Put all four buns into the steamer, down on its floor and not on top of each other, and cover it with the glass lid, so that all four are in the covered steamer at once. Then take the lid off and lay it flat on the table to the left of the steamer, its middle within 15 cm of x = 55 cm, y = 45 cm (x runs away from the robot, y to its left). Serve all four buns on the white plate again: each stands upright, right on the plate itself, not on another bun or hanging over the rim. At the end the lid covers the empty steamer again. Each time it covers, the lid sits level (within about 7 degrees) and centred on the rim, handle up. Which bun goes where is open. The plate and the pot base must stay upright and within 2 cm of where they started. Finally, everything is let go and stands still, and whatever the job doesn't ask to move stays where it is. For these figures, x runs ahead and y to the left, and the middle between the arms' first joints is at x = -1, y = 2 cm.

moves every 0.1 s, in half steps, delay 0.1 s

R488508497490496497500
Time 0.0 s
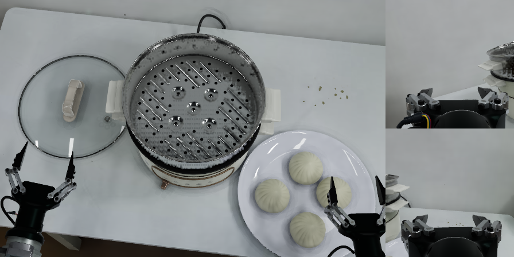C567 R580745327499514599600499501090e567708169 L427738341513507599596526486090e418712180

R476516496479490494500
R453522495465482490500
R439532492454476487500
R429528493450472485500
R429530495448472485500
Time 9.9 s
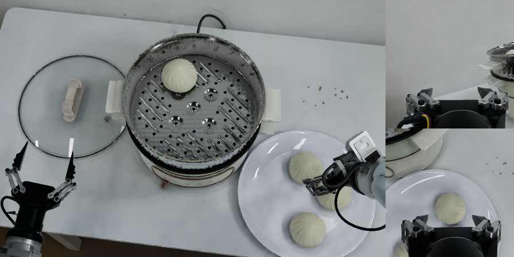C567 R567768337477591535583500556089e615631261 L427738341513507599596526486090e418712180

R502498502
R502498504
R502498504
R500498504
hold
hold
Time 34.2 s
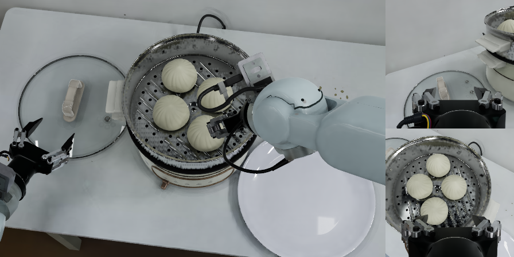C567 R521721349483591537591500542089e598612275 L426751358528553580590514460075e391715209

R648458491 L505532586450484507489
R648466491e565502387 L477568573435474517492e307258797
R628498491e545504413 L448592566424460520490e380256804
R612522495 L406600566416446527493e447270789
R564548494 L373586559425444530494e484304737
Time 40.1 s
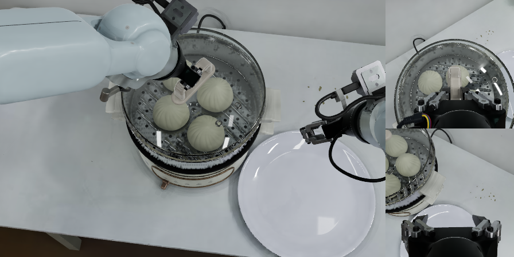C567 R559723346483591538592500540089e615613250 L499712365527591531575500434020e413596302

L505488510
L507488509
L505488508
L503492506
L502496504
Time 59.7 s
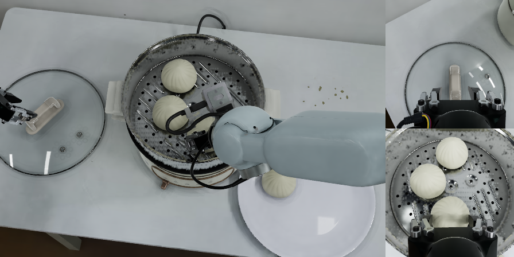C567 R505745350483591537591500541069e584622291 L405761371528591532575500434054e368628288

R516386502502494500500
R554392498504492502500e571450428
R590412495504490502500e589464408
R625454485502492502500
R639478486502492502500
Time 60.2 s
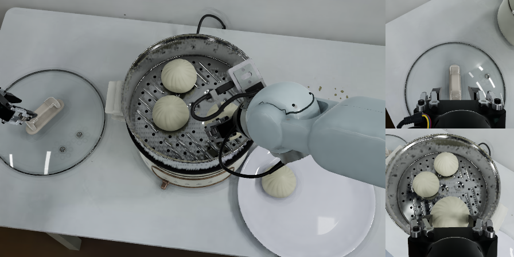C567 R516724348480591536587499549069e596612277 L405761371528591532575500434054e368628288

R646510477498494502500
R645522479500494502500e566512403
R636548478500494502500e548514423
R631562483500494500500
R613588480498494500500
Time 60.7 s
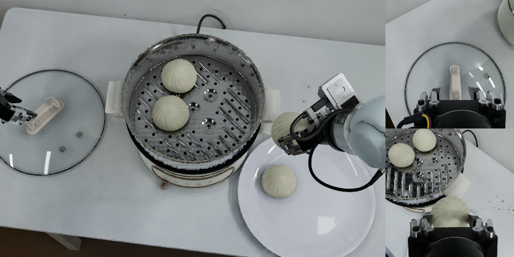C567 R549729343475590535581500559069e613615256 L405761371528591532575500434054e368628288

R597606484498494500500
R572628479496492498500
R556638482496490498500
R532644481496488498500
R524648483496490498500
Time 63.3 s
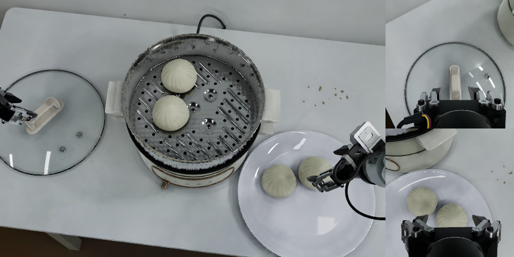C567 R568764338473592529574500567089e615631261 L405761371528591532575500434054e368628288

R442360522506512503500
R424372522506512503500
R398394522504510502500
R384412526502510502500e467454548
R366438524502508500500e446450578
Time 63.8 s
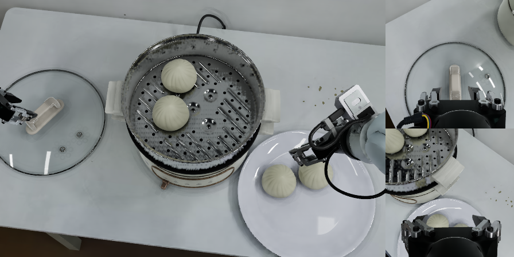C567 R551734342476591534582501557089e616622255 L405761371528591532575500434054e368628288

R364456524502506498500
R355476519500504498500
R353490521500506498500
R349498521500508500500
R351502521500508500500e383488598
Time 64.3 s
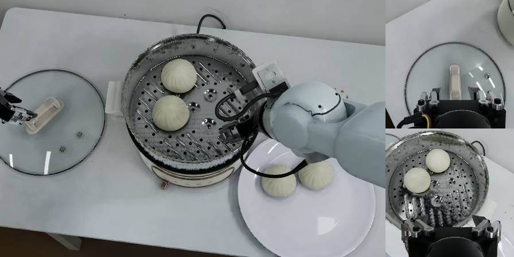C567 R518725349480591537588500548089e599615276 L405761371528591532575500434054e368628288

R360516522500506498500e381502591
R368526528502506498500
R410542525
R452552519498502498500
R485536514
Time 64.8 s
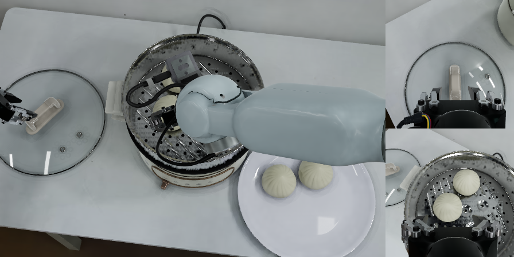C567 R490730355482591539591500542089e575617294 L405761371528591532575500434054e368628288

R496516504
R502504502e504510502
R504504502e506510499
R502502502
R504500504
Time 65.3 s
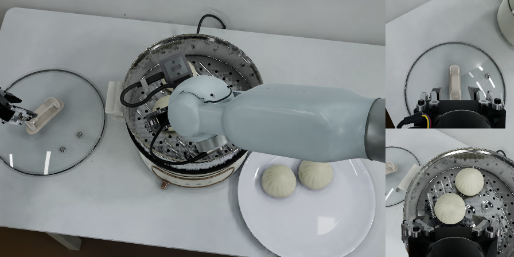C567 R488733356483591538591500541089e573620297 L405761371528591532575500434054e368628288

hold
hold
hold
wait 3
R495520509
R492542519
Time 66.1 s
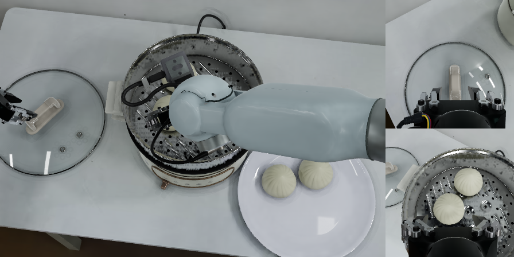C567 R489734357483591538591500541089e573621297 L405761371528591532575500434054e368628288

R486562522
R486570522
R489554515e489554513
R493538507e499546508
R492518503
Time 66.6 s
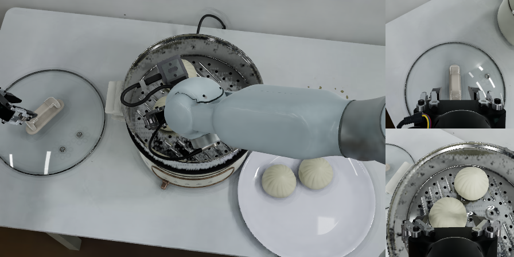C567 R487746363484591538591499541089e568630300 L405761371528591532575500434054e368628288

R498506500
hold
hold
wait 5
R498500498500500502475
R498500498500500502475
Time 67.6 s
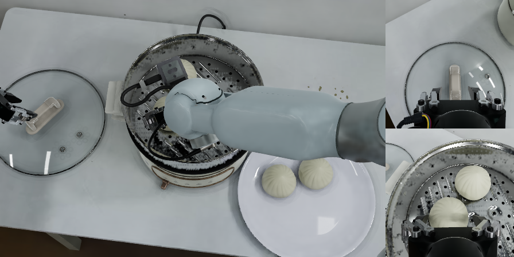C567 R486748363483591538591500541086e569633301 L405761371528591532575500434054e368628288

R500500500500500500482
R502502502500500500494
hold
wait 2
R502478500500500500506
R502454500
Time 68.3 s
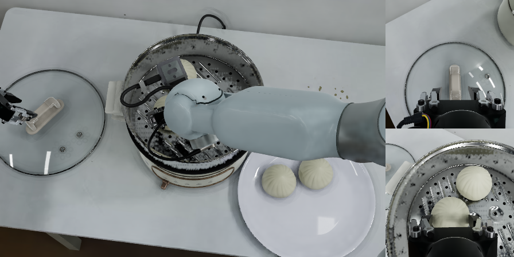C567 R486747362483591538591500541069e570632300 L405761371528591532575500434054e368628288

R512416495502494500500
R523392488502488500500
R559402466502484502500
R589420447502482502500
R615452430500482500500
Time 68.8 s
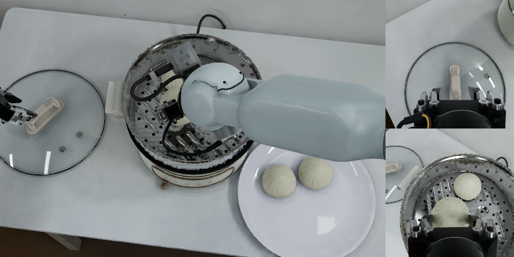C567 R493729356479591536586500550069e581621292 L405761371528591532575500434054e368628288

R621466429502482502500
R625484423500482502500
R625492421500484502500e600482375
R623506423500484502500e586490375
R621514425500484500500
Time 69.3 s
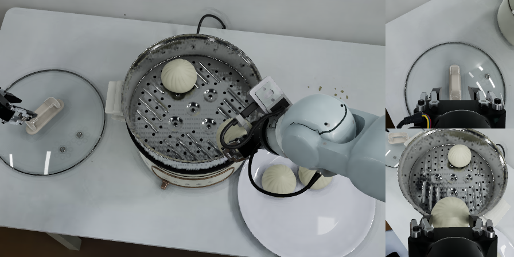C567 R521724337472591531574500567069e607616266 L405761371528591532575500434054e368628288

R615538428500484500500
R608556431500484502500
R594582434498484502500
R581598444498484502500e518522458
R564618455498484502500e503516506
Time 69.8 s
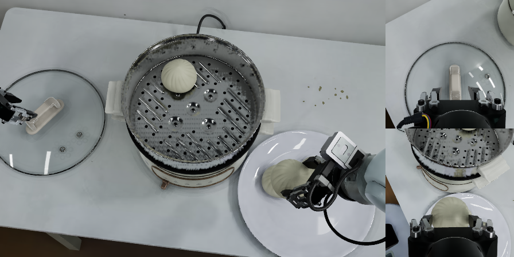C567 R547738320467590527560499580069e621623243 L405761371528591532575500434054e368628288

R553630464496482498500
R533642470496480496500
R522646476496480496500e478558581
R510628481496484498500e479564569
R501606488496492500500
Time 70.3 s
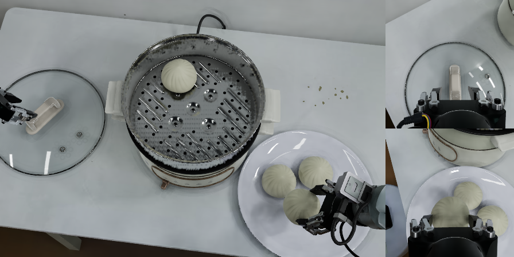C567 R556769315463590521547499588069e619631253 L405761371528591532575500434054e368628288

R497572492
R495544494
R496518500500498500521
R496506502500498500521
R496500502500500500516
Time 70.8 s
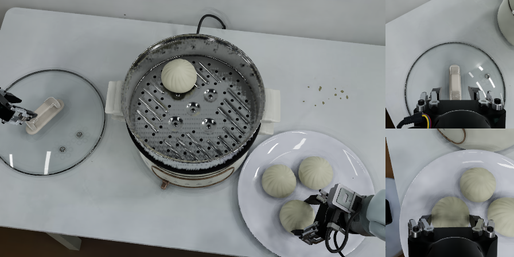C567 R556782313462591518544500590079e615639261 L405761371528591532575500434054e368628288

R496498502
hold
R496498502
hold
hold
hold
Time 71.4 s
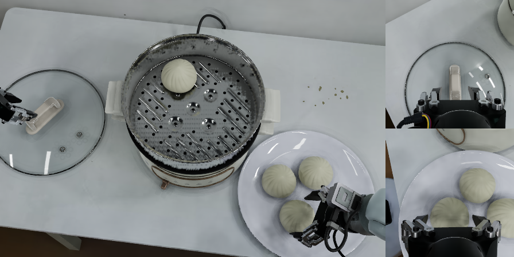C567 R556782314462591518544500590089e616638261 L405761371528591532575500434054e368628288

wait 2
R500478500
R500456500
R500416504502504500500
R501388506502510500500
R488368519502516502500e534470402
R479364530502520504500e529484407
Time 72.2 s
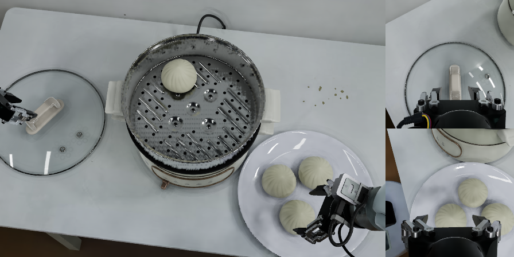C567 R556765313465592518548501588089e619631252 L405761371528591532575500434054e368628288

R459366548507522505500
R450376557506522501500
R435394571504520502500
R422410580504518502500
R414434585504518500500e448446600
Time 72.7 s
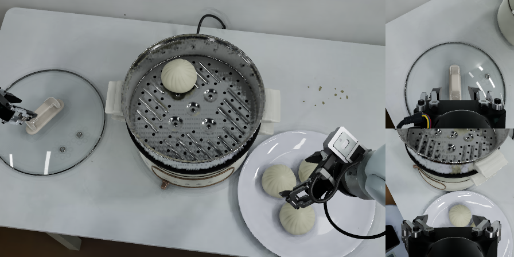C567 R545736326468591527566501576089e620625246 L405761371528591532575500434054e368628288

R408450588502518498500e431444616
R407468594502516496500
R399478597502516498500
R399494593500518498500
R397498595500518498500e385476610
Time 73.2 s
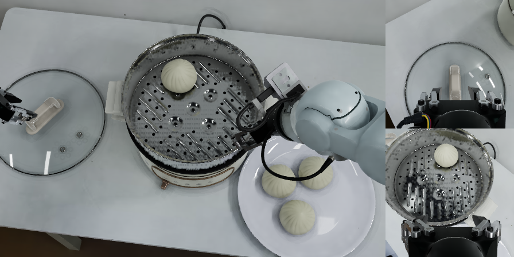C567 R523726348474591533579500561089e603617271 L405761371528591532575500434054e368628288

R395502595500518500500e376478601
R399504597502516496500
R405516592502516498500
R406526586502516500500
R440540560500514498500e413530549
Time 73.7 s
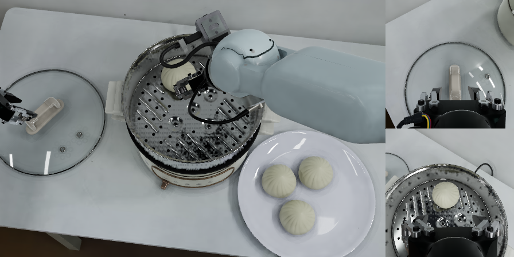C567 R500727372480591537589500546089e577616293 L405761371528591532575500434054e368628288

R463546536500510498500e439528532
R490532517
R498516504
R502504504
R504502504
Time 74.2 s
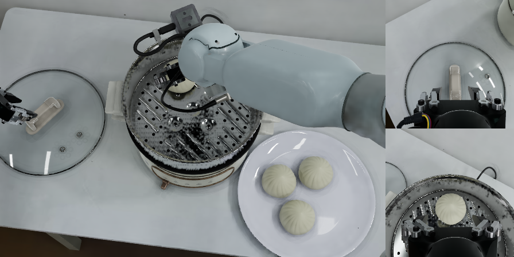C567 R492733378483591538591500541089e566621300 L405761371528591532575500434054e368628288

R504502504
R504502502
R504502502
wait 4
R497520510
R494540521
R488560521
R484568524
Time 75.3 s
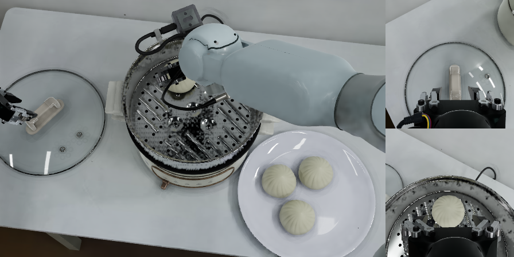C567 R493738382483591539592500540089e564625301 L405761371528591532575500434054e368628288

R486554518
R489536509
R492516505e498520502
R496506500e504514500
hold
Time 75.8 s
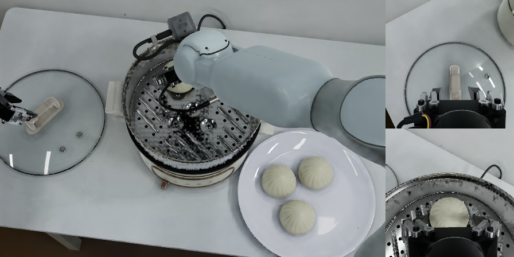C567 R491748385484591539592499540089e559633304 L405761371528591532575500434054e368628288

hold
hold
hold
R500498500500500500475
R500500500500500500475
R500500500500500500481
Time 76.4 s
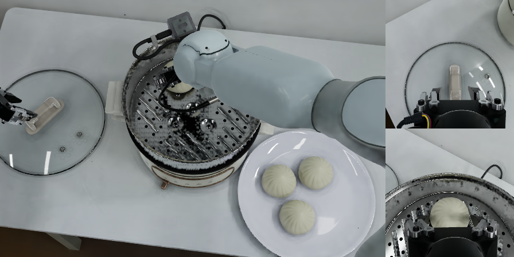C567 R490748385484591539592500540077e560633303 L405761371528591532575500434054e368628288

R500500500500500500494
hold
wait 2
R500474500500500500506
R500448500
R513410493502492502500
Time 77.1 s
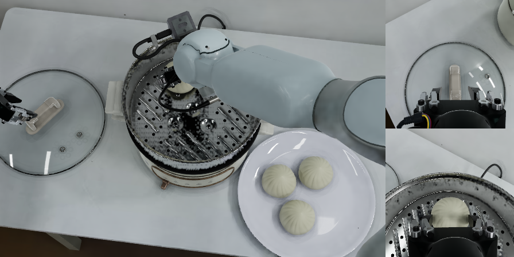C567 R491745384484591538592500540069e562631302 L405761371528591532575500434054e368628288

R528390483502484502500
R570404459502480502500
R600424439502478502500
R626458419500480500500
R628470419500480500500e609446410
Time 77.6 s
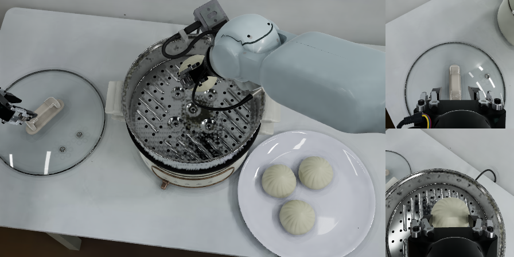C567 R504726373477591535583500556069e579616292 L405761371528591532575500434054e368628288

R628484413500480500500e597454406
R630488418502480500500
R626498415500480502500
R624504415500482502500
R622514413500482502500e566490397
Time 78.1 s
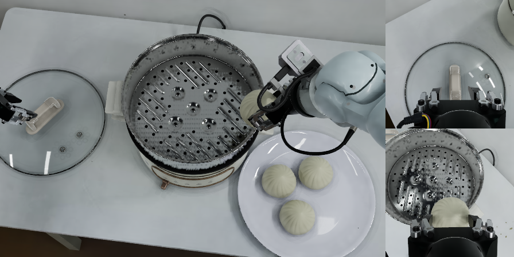C567 R534724352470591529569499573069e602609269 L405761371528591532575500434054e368628288

R620522415500480502500e556496402
R620538417498480500500
R612550420500482502500
R605572425500482502500
R595588430498482502500
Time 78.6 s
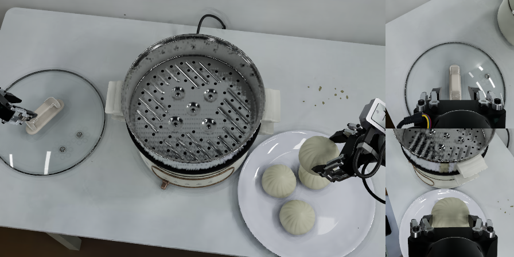C567 R561734331464591523551499586069e616612249 L405761371528591532575500434054e368628288

R580612442498480500500
R565628449496480498500e510562523
R544642459496480498500e499572552
R527648471496480500500
R514632478496484498500
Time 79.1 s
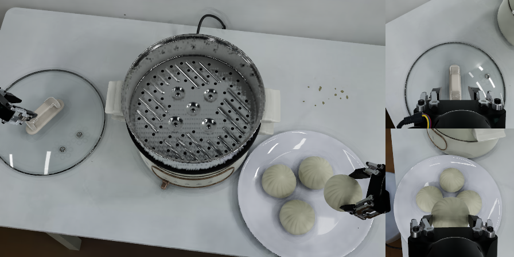C567 R577762320460590516534498594069e619625251 L405761371528591532575500434054e368628288

R505608485496488498500
R497570492496494498500
R500546496e494536517
R496520500500498500521e502520500
R498506500500500502521
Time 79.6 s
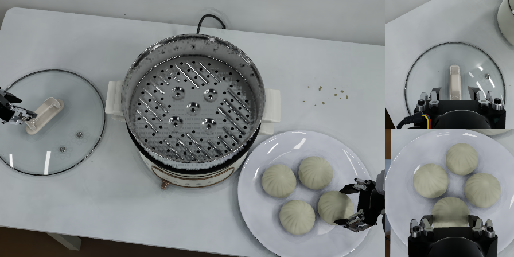C567 R578781318460591511528500596071e614637263 L405761371528591532575500434054e368628288

R500500500500500500516
hold
hold
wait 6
R508484497 L506522503500498500500
R516468494 L513542507
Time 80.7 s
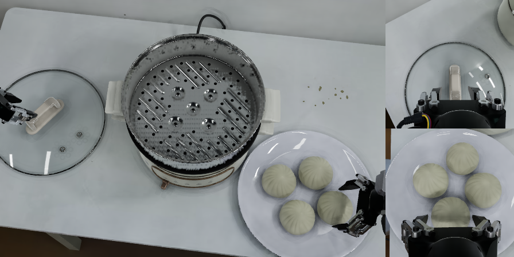C567 R578781318460591511527500596089e615637261 L405762371528591532575500434054e368629289

R533438491 L517558512500498500500
R543416488 L516562520
R548402493 L512548517
R546400495e534480398 L507532511e511530513
R534422499e527494413 L503514508e500518502
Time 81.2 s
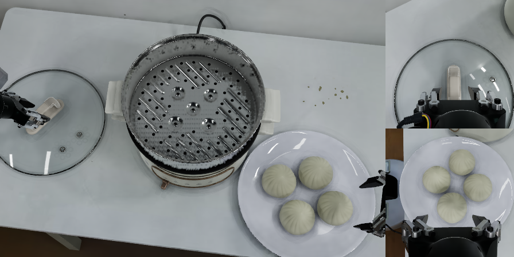C567 R586764314461591509526501597089e620629249 L409774374528591532576500435054e374636295

R523442506504504504500 L500506504
R510472501 L496500504
R506490501
R502500496
R502502496
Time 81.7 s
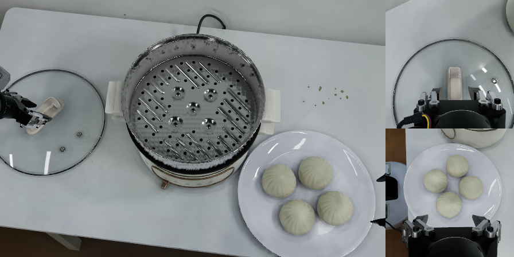C567 R590754315460591512527500596089e623628238 L409775375528591532576500435054e374638295

R501502494
R501502494
hold
hold
hold
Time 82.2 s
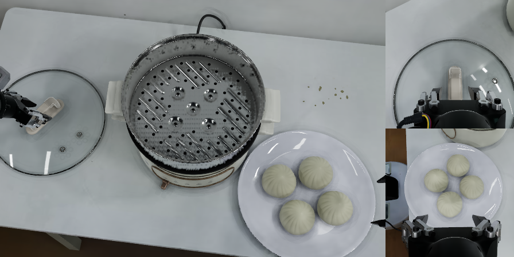C567 R590755314460591511527500596089e623628238 L409775375528591532576500435054e374638295

L500500500500500500460
L500500500500500500460
L500500500500500500460
L500500500500500500475
L500500500500500500480
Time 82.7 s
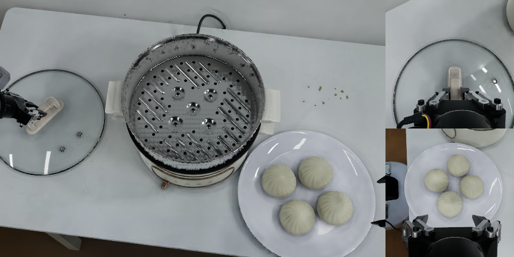C567 R590755314460591511527500596089e623628238 L409775375528591532576500435021e373638295

L500500500500500500480
L500500500500500500480
L500478500
L498454500
L493408507
L489376511
L489358515e451444433
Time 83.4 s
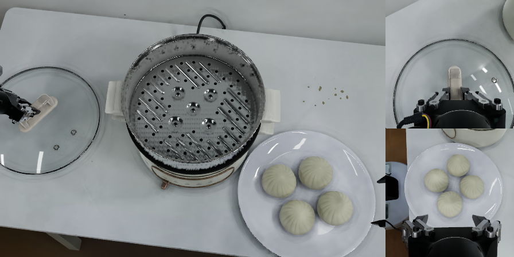C567 R590755314460591511527500596089e623628238 L406765374526591531576500435020e370632291

L491354513e455452430
L511350513506500495490
L526346513506502497490
L553358505
L571368503
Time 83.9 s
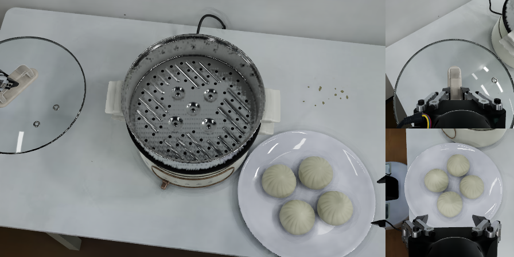C567 R590755314460591511527500596089e623628238 L406731374526591531577500436020e362619277

L604394497
L623412500504504498490e536442516
L640444492502506498490e550444533
L638464490
L639484486
